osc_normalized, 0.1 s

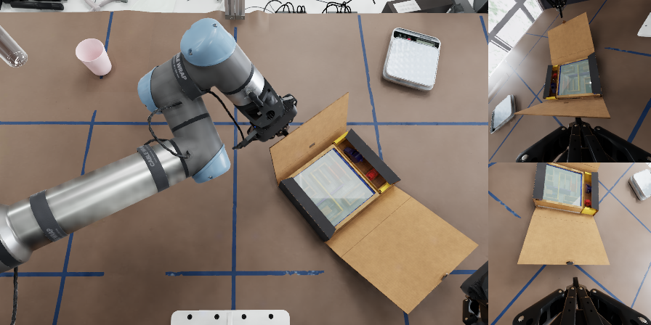R 162 -470 126, 24 -9 -97, 62 -75 23, 0. L 503 -126 135, -12 -52 -85, -55 74 -38, 0. Camera 189 -20 792, 35 -1 -94, -1 -100 1

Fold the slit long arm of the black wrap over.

[-0.002, -0.010, 0.004, 0.022, -0.089, 0.015, 1.00, -0.058, -0.041, 0.000, -0.006, 0.011, 0.001, 1.00]
